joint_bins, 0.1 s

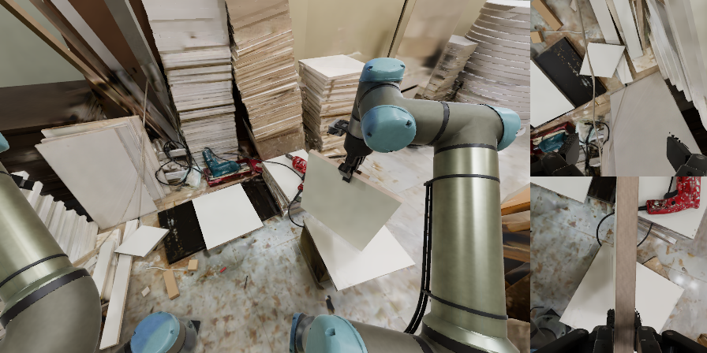R joints 81 -101 69 -62 -96 -236, 381 -256 551, 7 -12 -99, 74 -66 13, 19. L joints 141 -98 72 -81 -112 49, 265 685 562, 46 -2 -89, 1 100 -2, 88. Camera -73 -12 987, 70 2 -71, 5 -100 2

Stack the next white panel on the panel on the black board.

141 134 122 129 130 122 1 128 128 128 128 128 128 255
